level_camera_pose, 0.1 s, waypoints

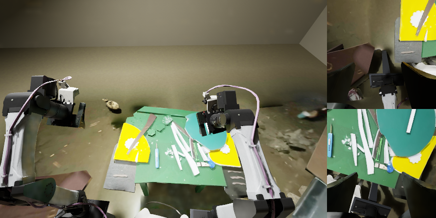R 218 604 379, -14 84 53, 96 -1 27, 82. L -382 560 372, 5 88 47, 99 0 -11, 87. Camera 884, 1 77 64, 100 -1 0
R554651345486584553596499527082 L404640343505588547599500489087

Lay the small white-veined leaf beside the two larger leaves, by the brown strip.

R527666358463582544579503562075
